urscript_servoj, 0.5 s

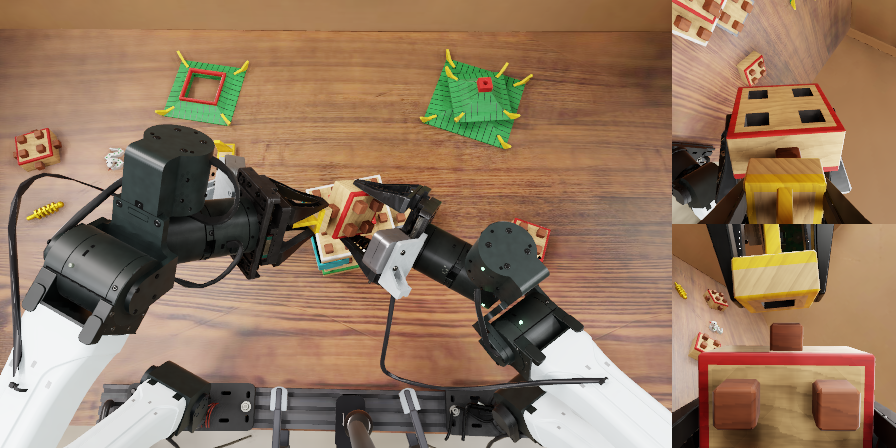R joints 37 51 27 23 -24 -45, 226 1 283, 50 87 -2, 63 -34 70, 63. L joints -27 57 69 -52 32 -90, 203 49 320, 35 -76 -55, 58 -28 76, 31. Camera -7 14 837, 36 2 -93, 2 -100 -1
servoj([0.6412, 0.8975, 0.4652, 0.4085, -0.4268, -0.7853]) # right
rq_move(85) # right
servoj([-0.4693, 1.0017, 1.1962, -0.9025, 0.5572, -1.5752]) # left
rq_move(173) # left

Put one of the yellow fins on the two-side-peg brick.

servoj([0.6419, 0.8974, 0.4713, 0.4070, -0.4255, -0.7852]) # right
rq_move(194) # right
servoj([-0.4815, 1.0075, 1.1923, -0.8924, 0.5417, -1.5904]) # left
rq_move(255) # left
